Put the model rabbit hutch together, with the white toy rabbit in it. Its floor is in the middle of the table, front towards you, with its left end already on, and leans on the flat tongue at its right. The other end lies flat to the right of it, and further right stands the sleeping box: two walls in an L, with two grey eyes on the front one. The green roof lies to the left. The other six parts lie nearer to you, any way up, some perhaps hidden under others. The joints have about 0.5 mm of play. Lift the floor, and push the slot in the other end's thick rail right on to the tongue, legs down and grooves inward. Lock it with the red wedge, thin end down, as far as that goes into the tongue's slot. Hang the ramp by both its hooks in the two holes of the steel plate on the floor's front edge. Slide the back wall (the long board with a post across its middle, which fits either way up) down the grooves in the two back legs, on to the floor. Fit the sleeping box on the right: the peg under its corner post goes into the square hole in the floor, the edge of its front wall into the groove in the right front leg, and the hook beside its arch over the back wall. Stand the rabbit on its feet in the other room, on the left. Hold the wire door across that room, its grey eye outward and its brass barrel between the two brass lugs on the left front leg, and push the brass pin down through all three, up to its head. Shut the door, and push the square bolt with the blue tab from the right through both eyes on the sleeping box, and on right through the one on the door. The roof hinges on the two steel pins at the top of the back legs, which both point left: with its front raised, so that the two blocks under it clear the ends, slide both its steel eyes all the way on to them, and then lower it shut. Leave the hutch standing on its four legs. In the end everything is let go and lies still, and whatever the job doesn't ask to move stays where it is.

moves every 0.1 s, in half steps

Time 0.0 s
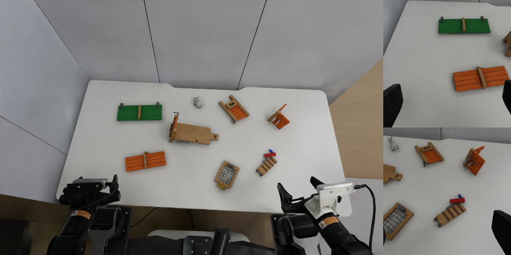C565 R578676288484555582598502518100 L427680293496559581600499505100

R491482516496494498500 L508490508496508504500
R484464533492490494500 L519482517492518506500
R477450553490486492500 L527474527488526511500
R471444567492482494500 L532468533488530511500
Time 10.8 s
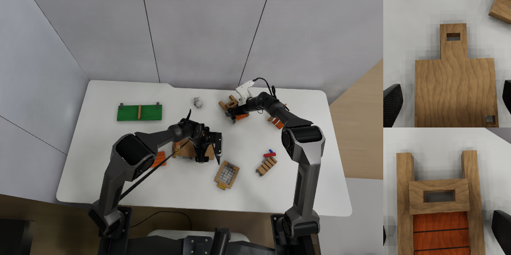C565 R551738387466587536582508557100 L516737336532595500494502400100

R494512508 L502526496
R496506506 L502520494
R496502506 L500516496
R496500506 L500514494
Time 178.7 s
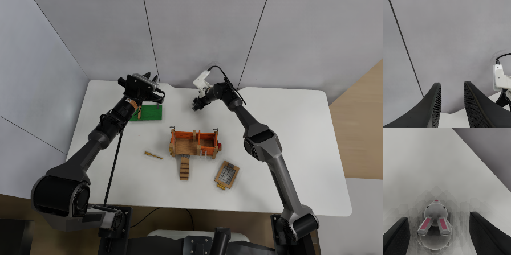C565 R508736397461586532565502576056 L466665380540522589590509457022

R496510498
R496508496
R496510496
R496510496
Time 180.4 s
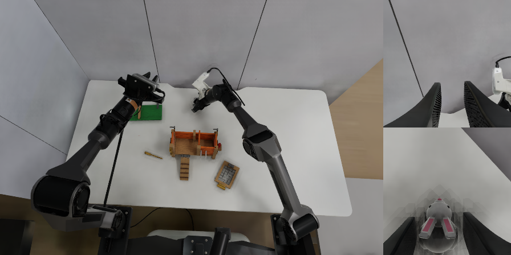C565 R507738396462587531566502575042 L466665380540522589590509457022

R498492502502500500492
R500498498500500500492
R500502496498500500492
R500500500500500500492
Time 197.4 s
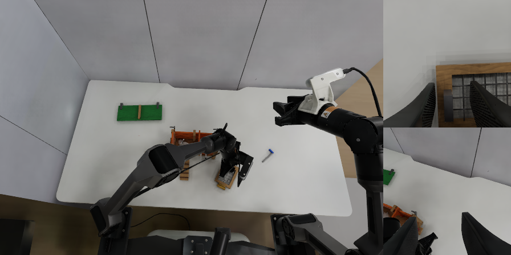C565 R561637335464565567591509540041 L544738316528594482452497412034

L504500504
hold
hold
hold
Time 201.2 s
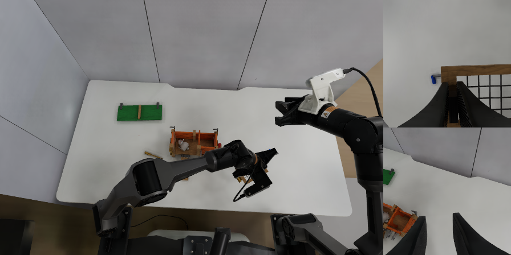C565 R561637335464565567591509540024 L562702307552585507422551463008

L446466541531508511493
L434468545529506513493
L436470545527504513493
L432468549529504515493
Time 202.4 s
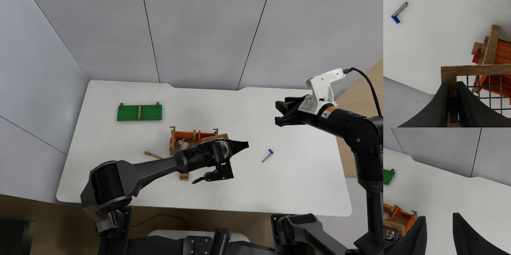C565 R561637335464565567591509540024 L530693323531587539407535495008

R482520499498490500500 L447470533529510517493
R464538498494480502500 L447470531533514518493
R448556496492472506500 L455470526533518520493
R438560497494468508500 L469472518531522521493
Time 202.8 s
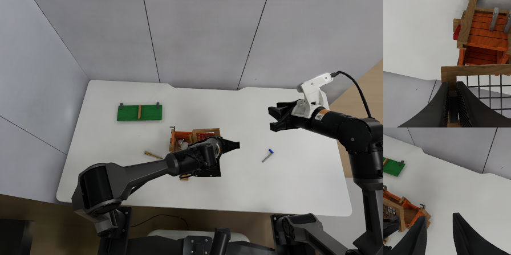C565 R557642334458567561587511547024 L522691327526584548404527506008

R442556501494470508500 L480476509527520517493
R444558501494472510500 L488478505525520515493
R442562497495472512500 L496480500523522513493
R442564495495472512500 L500480500523522513493
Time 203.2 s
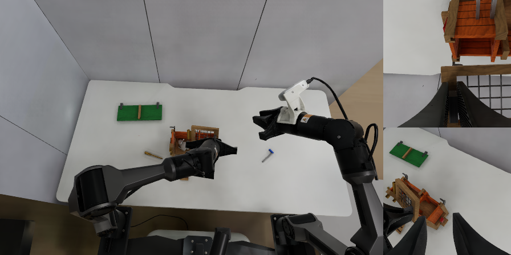C565 R547652331443566549576520562024 L520690327524580554403514521008

R442566493495474514500 L506480498523524513493
R443568489495476516500 L510480496523524511493
R443570487495478518500 L512480495523526511493
R460550494499484512500 L510480498516520505493
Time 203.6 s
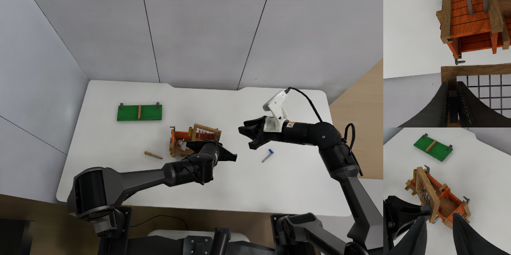C565 R538663328431561538564529571024 L520690325525577558406504534008

R462546500498490510500 L512480497516518505493
R464546502498492508500 L514480495516518505493
R462550502498494508500 L516480495516520505493
R468546504498494506500 L514480495514518505493
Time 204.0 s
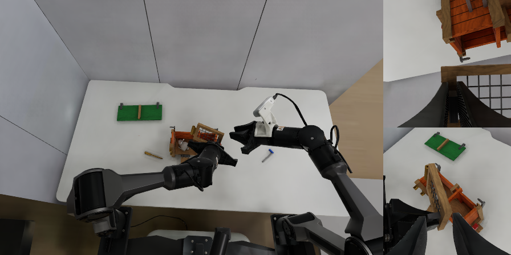C565 R532669326426558534559532574024 L521690324527575560410498543008

R472538505498496506500 L512480497512514503493
R484526505 L514480493516520505493
R492518504 L516482491520524509493
R496512504 L518482489520526509493
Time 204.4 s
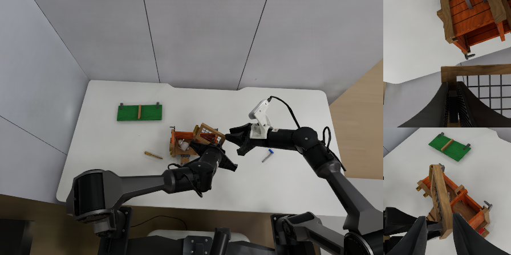C565 R529672326424556533557534575024 L522690322529574561414492550008

R498510504 L518480489520524509493
R498510504 L518480489518524507493
R498510504 L518480489518522507493
R498508504 L516480491516520505493
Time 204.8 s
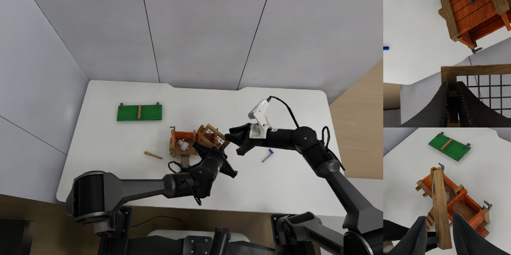C565 R529673327424556533557534575024 L524690319533570563422482560008

R500506502 L512480495512514503493
L508480502510508500493
L508480504508506498493
L508480504506504498493
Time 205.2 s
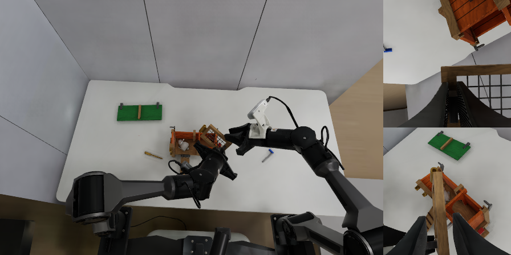C565 R529673327424556532557534575024 L525690319534570564425479563008

L506480504504502496493
L506480504504502496493
L506482504
L506486502
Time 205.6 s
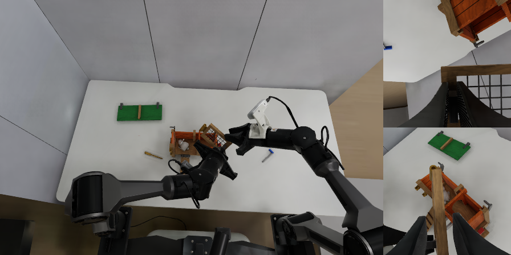C565 R529673327424556532557534575024 L525688319535569564425479563008

L506490502
L504494500
hold
hold
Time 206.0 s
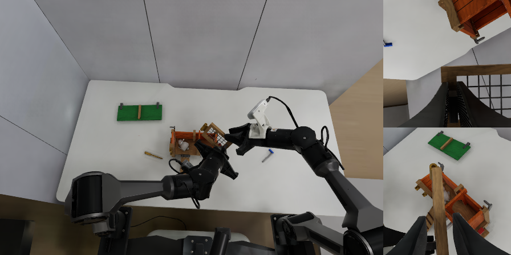C565 R529673327424556532557534575024 L526687319535568564425479563008

hold
R490506504494496504500
R482510509490494508500
R478508509488492511500
R480502507494494506500
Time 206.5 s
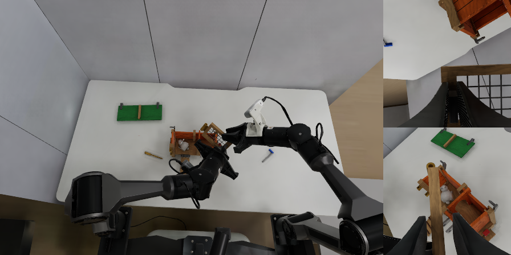C565 R527677328422556528555540573024 L526687319536568564425479563008

R482498505498496504500
R484500505
R484500505
R482502507
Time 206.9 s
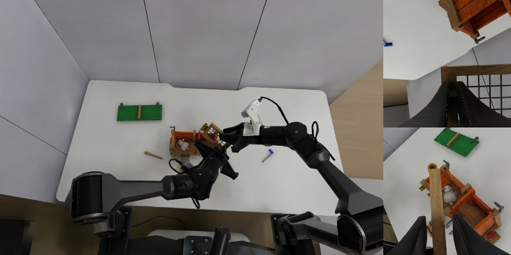C565 R525678329421555526554542573024 L526687319536568564425479563008

R486500507
R492496506
R496494504
R496494502
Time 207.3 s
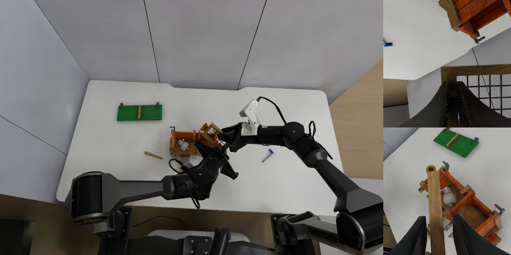C565 R524679329421555527554541573024 L526687319536568564425479563008

R496492502
R496492502
R498494502
R498496502
hold
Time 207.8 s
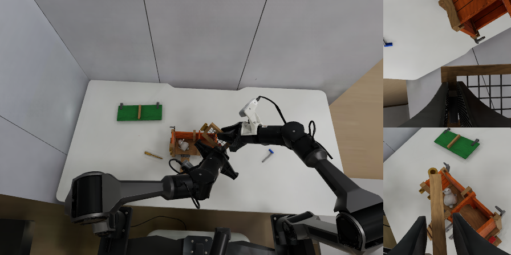C565 R523678330421555527553541574024 L526687319536568564425479563008

hold
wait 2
R500500500500500500482
R500500500500500500482
R500500500500500500493
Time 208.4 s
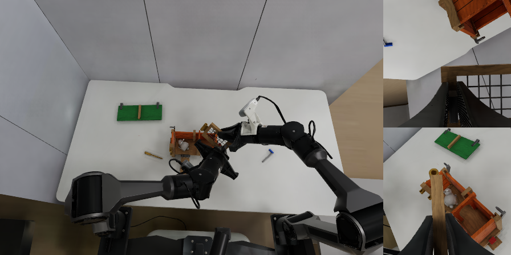C565 R523678330421555527553541574011 L526687319536568564425479563008

hold
hold
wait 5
R500500500500500500489 L500502500500500500529
L500500500500500500529
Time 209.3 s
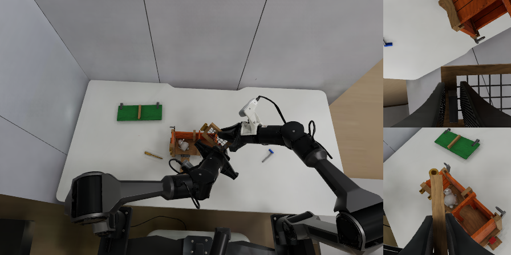C565 R523678330421555527553541574011 L526687319536568564425479563023

L500502500500500502521
hold
hold
L498504500
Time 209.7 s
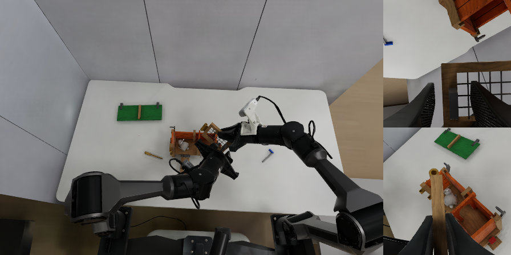C565 R523678330421555527553541574011 L526687319536568564426479564035

L500504500
L487484481
L476464461
L474466465
L463486490492484496500
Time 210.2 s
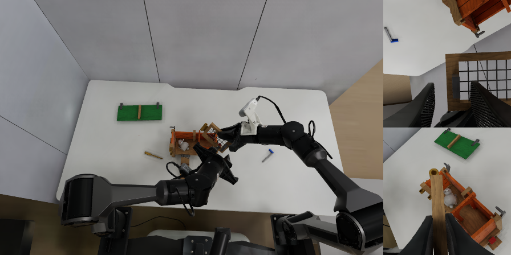C565 R523678330421555527553541574011 L524682314537567564426480564035

L455506512486470493500
L445520525480460491500
L442528535477454489500
L440532539477450489500
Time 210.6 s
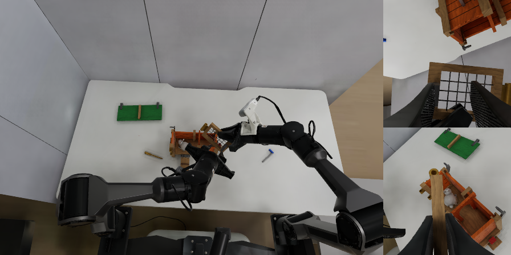C565 R523678330421555527553541574011 L518683317529571564415490551035

L442532537477450487500
L441532533477450487500
L441534531477450489500
L441532529479450489500
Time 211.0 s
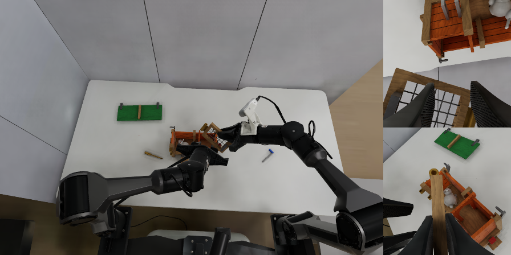C565 R523678330421555527553541574011 L511687322519577561404501528035

L441532527479450489500
L441534523479450489500
L441534521479450489500
L441534519481450489500
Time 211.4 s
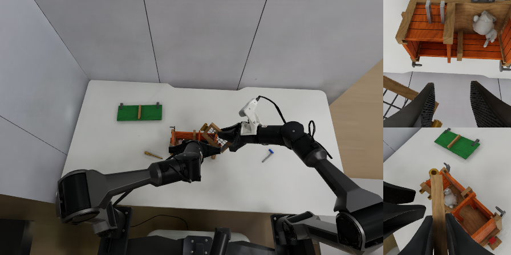C565 R523678330421555527553541574011 L503691326510581557401510502035

L441532517481450489500
L441532515481448489500
L441530513481448489500
L442530511483448489500
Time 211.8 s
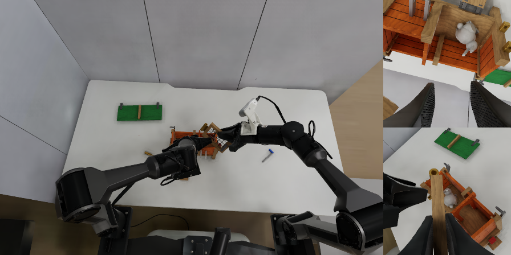C565 R523678330421555527553541574011 L495694329502586552404517476035

L442530509483448489500
L444530507484448491500
L444528505484448491500
L444528503486448491500
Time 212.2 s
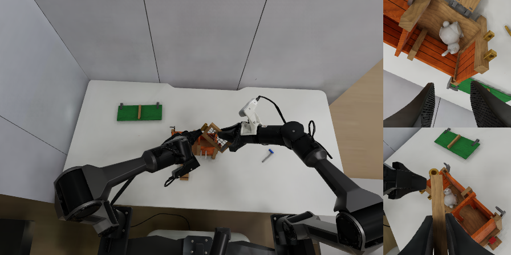C565 R523678330421555527553541574011 L488697331495589545416520450035

L446530501486446491500
L446528499486446491500
L448528496486446491500
L448528494484446491500
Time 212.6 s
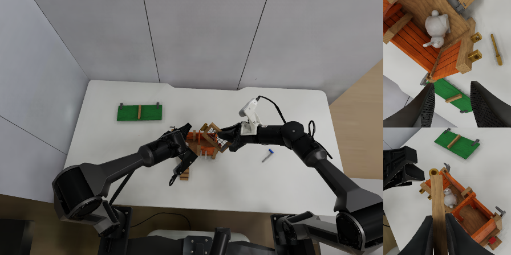C565 R523678330421555527553541574011 L482700331490592539431522431035

L450526494484446491500
L452526492486446491500
L453526490486448493500
L455528488486446493500
